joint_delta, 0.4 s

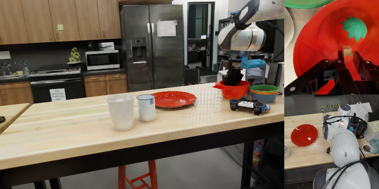R joints -14 13 -18 -109 14 129 -33, 559 -309 34, 15 3 -99, 11 99 5, 23. Camera 3 605 314, 80 -53 -27, -57 -82 -7

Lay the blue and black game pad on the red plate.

R514435491516448413509499
